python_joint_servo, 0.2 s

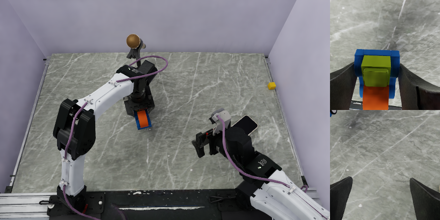R joints 38 31 23 -19 6 8, 202 -159 142, 76 47 -44, 49 -87 -8, 87. L joints -36 116 99 -65 -9 -49, 339 77 96, 24 4 -97, 26 -97 3, 58. Camera -174 7 968, 51 -3 -86, -3 -100 2
right.servo_j([0.655, 0.547, 0.401, -0.340, 0.097, 0.144])
right.gripper.move(0.087)
left.servo_j([-0.629, 2.022, 1.723, -1.138, -0.165, -0.853])
left.gripper.move(0.058)

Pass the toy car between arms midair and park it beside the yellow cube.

right.servo_j([0.681, 0.608, 0.349, -0.135, -0.001, 0.030])
left.servo_j([-0.728, 2.095, 1.859, -1.282, -0.226, -1.136])
left.gripper.move(0.016)
